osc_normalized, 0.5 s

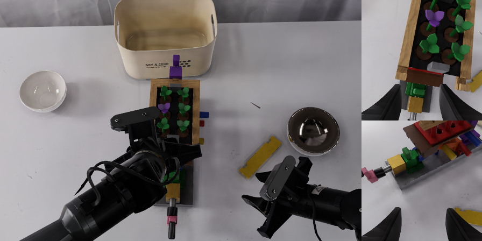R 247 -156 178, 42 60 -68, 82 -58 -1, 45. L 308 27 235, 56 -10 -82, 10 -98 18, 37. Camera -3 -4 968, 45 -1 -89, -3 -100 0

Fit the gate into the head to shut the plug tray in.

[0.034, -0.045, -0.123, -0.438, -0.005, 0.354, 0.08, -0.148, 0.195, 0.021, -0.332, 0.203, 0.343, 0.25]
